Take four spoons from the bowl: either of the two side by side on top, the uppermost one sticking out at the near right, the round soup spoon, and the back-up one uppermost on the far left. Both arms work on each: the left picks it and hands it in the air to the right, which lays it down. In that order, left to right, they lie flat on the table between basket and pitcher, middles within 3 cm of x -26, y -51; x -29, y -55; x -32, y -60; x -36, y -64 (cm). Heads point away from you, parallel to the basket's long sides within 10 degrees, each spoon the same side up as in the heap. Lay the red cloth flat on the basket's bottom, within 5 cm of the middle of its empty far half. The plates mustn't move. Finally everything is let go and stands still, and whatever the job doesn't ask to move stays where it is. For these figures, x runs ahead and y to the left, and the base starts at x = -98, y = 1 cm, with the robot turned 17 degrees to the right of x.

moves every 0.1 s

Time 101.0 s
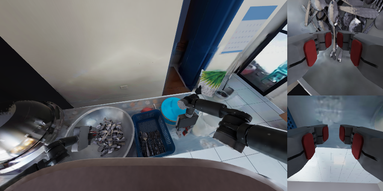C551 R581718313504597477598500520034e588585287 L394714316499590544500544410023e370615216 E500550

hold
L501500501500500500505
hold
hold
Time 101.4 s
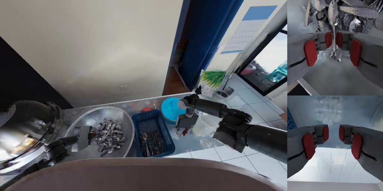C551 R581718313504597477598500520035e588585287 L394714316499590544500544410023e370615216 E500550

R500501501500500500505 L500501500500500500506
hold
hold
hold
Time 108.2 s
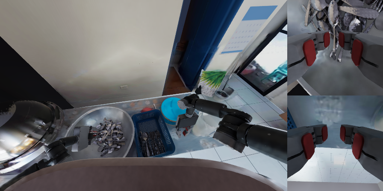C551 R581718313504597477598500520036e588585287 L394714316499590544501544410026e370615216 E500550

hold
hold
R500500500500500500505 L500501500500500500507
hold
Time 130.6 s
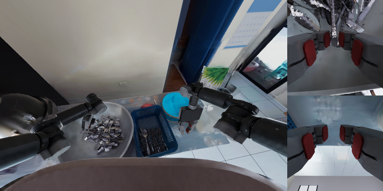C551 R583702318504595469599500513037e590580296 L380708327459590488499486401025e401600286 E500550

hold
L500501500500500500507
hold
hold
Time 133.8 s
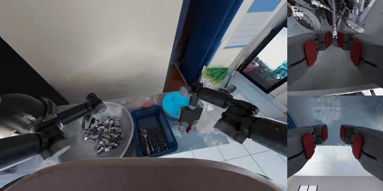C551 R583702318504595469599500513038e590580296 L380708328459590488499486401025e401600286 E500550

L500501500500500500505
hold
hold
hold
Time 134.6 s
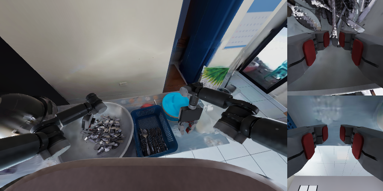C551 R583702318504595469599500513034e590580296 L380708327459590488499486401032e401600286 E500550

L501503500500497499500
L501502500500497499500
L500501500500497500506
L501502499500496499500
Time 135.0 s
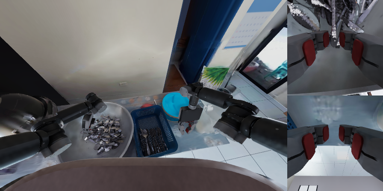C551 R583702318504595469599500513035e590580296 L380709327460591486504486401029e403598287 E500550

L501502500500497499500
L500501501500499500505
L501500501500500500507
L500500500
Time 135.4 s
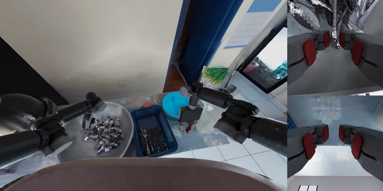C551 R583702318504595469599500513035e590580296 L380709327461591485506486401027e403597288 E500550

hold
L501501500500500500507
hold
hold
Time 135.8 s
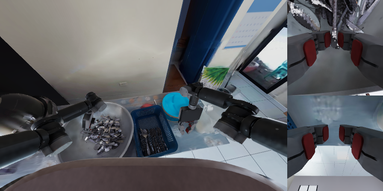C551 R583702318504595469599500513033e590580296 L380709327461591485506486401024e403597288 E500550

L500500500500500500506
L500501500500500500506
hold
hold
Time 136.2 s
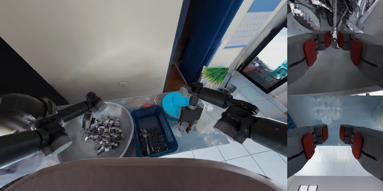C551 R583702318504595469599500513037e590580296 L380709327461591485506486401028e403597288 E500550

L500500500500500500509
hold
hold
L500501500500500500506
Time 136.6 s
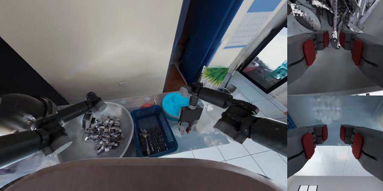C551 R583702318504595469599500513038e590580296 L380709327461591485506486401033e403597288 E500550

hold
hold
L500500500500500500506
L500501500500500500505
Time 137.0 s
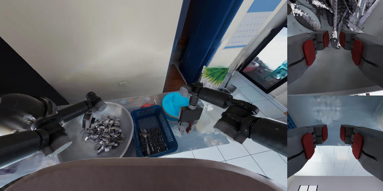C551 R583702318504595469599500513038e590580296 L380709327461591485506486401031e403597288 E500550

hold
hold
L500500500500500500508
hold
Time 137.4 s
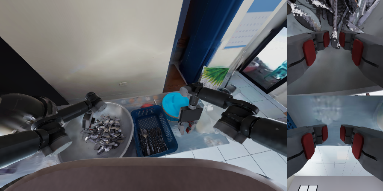C551 R583702318504595469599500513035e590580296 L380709327461591485506486401027e403597288 E500550

hold
L500501500500500500508
hold
hold
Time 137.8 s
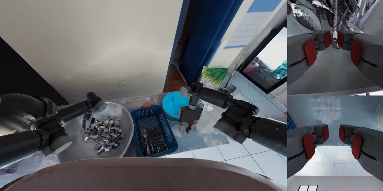C551 R583702318504595469599500513033e590580296 L380709327461591485506486401028e403597288 E500550

L500500500500500500506
hold
hold
L500501500500500500506
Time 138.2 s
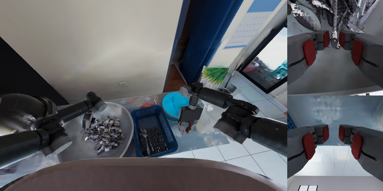C551 R583702318504595469599500513035e590580296 L380709327461591485506486401032e403597288 E500550

L500501500500500500506
hold
hold
L500501500500500500508
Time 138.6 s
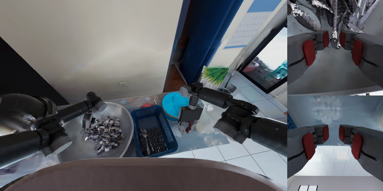C551 R583702318504595469599500513035e590580296 L380709327461591485506486401033e403597288 E500550

hold
hold
L500500501500500500507
hold
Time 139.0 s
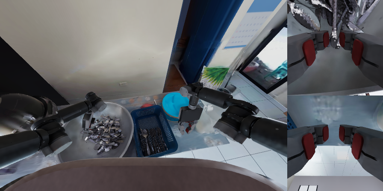C551 R583702318504595469599500513033e590580296 L380709327461591485506486401033e403597288 E500550

hold
L500501500500500500506
hold
hold
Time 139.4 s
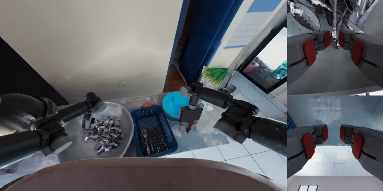C551 R583702318504595469599500513038e590580296 L380709327461591485506486401027e403597288 E500550

hold
L500501500500500500507
hold
hold
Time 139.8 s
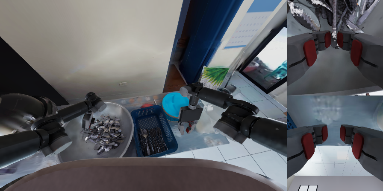C551 R583702318504595469599500513038e590580296 L380709327461591485506486401028e403597288 E500550

L501500500500500500507
hold
hold
L500501500500500500506
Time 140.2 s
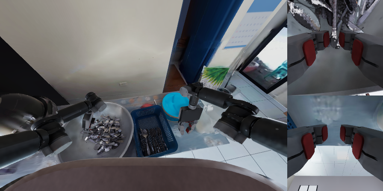C551 R583702318504595469599500513037e590580296 L380709327461591485506486401032e403597288 E500550

hold
hold
hold
L500501500500500500507
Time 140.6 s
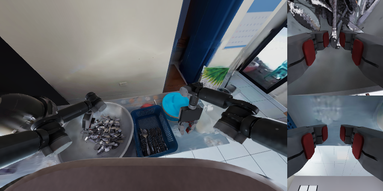C551 R583702318504595469599500513038e590580296 L380709327461591485506486401034e403597288 E500550

hold
hold
L500500500500500500508
hold
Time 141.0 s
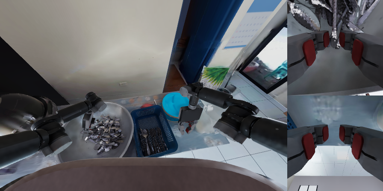C551 R583702318504595469599500513034e590580296 L380709327461591485506486401032e403597288 E500550

hold
L500501500500500500507
hold
hold
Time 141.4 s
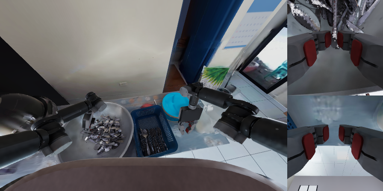C551 R583702318504595469599500513031e590580296 L380709327461591485506486401023e403597288 E500550

L500501500500500500507
L500501500500501500505
hold
hold
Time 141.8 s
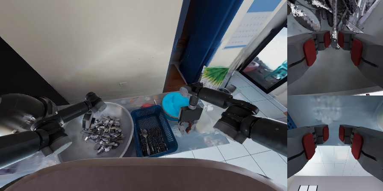C551 R583702318504595469599500513035e590580296 L380709327461591485506486401030e403597288 E500550

L500501500500500500507
L501502500
L501503499
L500503500500500500505
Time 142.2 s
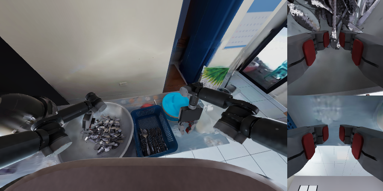C551 R583702318504595469599500513036e590580296 L380710326461591485506486401032e403597288 E500550

L500502500
L500501500500500500492
L500501501
hold
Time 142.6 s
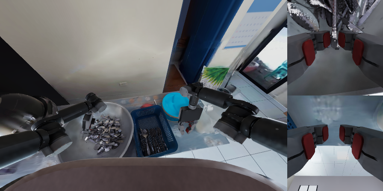C551 R583702318504595469599500513036e590580296 L380710326461591485506486401023e403597288 E500550

L501501500500500500494
L500501500500500500493
L500501500500500500505
hold
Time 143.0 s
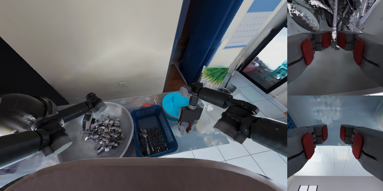C551 R583702318504595469599500513038e590580296 L380710326461591485506486401014e403597288 E500550

hold
hold
hold
hold
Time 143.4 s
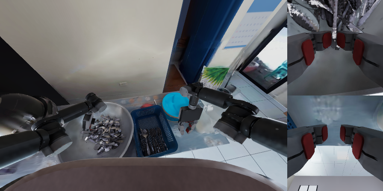C551 R583702318504595469599500513037e590580296 L380710326461591485506486401014e403597288 E500550

hold
hold
hold
hold
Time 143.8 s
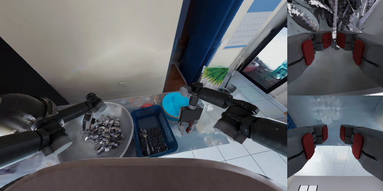C551 R583702318504595469599500513035e590580296 L380710326461591485506486401014e403597288 E500550

hold
hold
hold
hold
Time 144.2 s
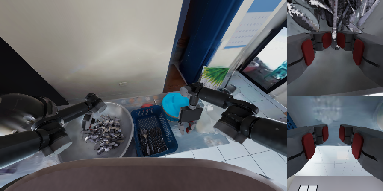C551 R583702318504595469599500513035e590580296 L380710326461591485506486401014e403597288 E500550

hold
hold
hold
hold
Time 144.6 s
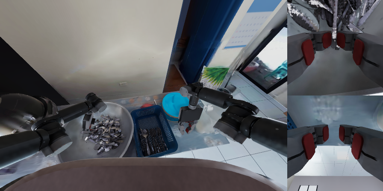C551 R583702318504595469599500513033e590580296 L380710326461591485506486401014e403597288 E500550

hold
hold
hold
hold
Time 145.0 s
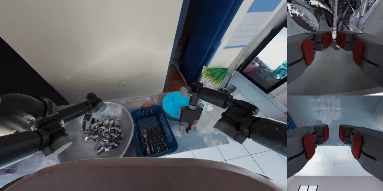C551 R583702318504595469599500513035e590580296 L380710326461591485506486401014e403597288 E500550

hold
hold
hold
hold
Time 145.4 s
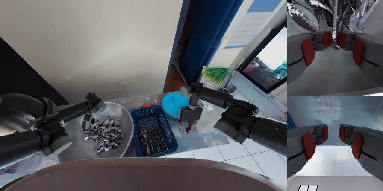C551 R583702318504595469599500513035e590580296 L380710326461591485506486401014e403597288 E500550

hold
hold
hold
hold
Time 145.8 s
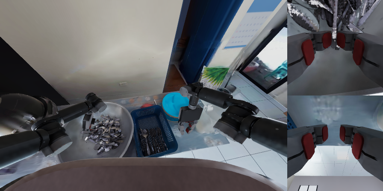C551 R583702318504595469599500513038e590580296 L380710326461591485506486401014e403597288 E500550

hold
hold
hold
hold
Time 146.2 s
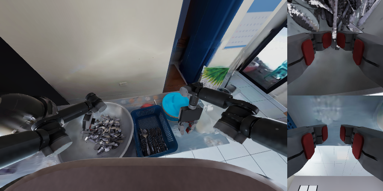C551 R583702318504595469599500513038e590580296 L380710326461591485506486401014e403597288 E500550

hold
hold
hold
hold
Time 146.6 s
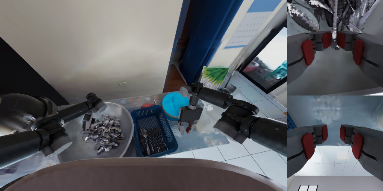C551 R583702318504595469599500513037e590580296 L380710326461591485506486401014e403597288 E500550

hold
hold
hold
hold
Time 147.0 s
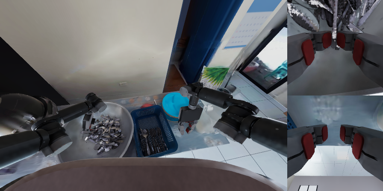C551 R583702318504595469599500513035e590580296 L380710326461591485506486401014e403597288 E500550

hold
hold
hold
hold
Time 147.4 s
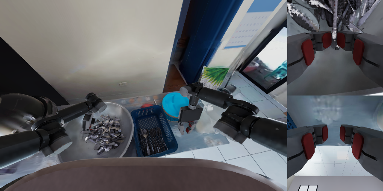C551 R583702318504595469599500513034e590580296 L380710326461591485506486401014e403597288 E500550

hold
hold
hold
hold
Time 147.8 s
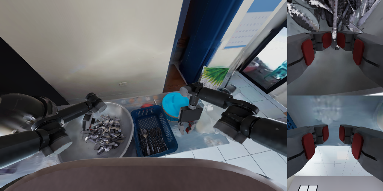C551 R583702318504595469599500513033e590580296 L380710326461591485506486401014e403597288 E500550

hold
hold
hold
hold
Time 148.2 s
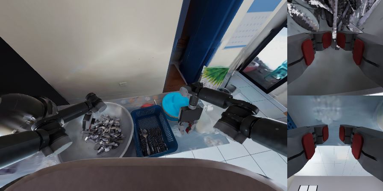C551 R583702318504595469599500513036e590580296 L380710326461591485506486401014e403597288 E500550

hold
hold
hold
hold
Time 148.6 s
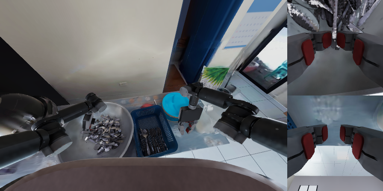C551 R583702318504595469599500513038e590580296 L380710326461591485506486401014e403597288 E500550

hold
hold
hold
hold
